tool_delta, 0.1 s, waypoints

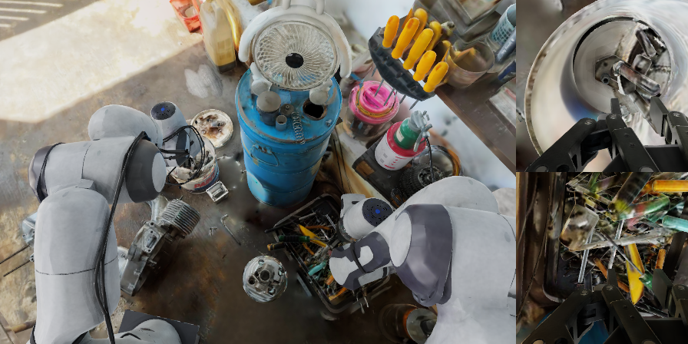R 244 1064 200, -3 100 4, -73 0 -69, 39. L -263 1125 501, 3 100 0, -15 0 99, 34. Camera 1286, -1 93 37, 100 1 0

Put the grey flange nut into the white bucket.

R500500501500500500499 L501499498500500499501
